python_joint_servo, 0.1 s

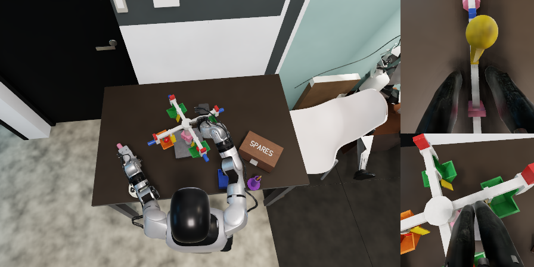R joints -90 -19 21 46 78 70 -39, 450 -34 252, 69 16 -71, 22 -97 0, 0. L joints -42 22 35 27 -6 74 18, 347 323 21, 41 32 -86, 61 -79 0, 29. Camera -102 -7 1198, 45 -2 -89, -4 -100 1
right.servo_j([-1.564, -0.340, 0.364, 0.800, 1.358, 1.224, -0.676])
right.gripper.move(0.000)
left.servo_j([-0.736, 0.387, 0.609, 0.464, -0.111, 1.286, 0.310])
left.gripper.move(0.029)

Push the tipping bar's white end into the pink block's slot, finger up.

left.servo_j([-0.729, 0.379, 0.605, 0.463, -0.110, 1.282, 0.311])
left.gripper.move(0.028)
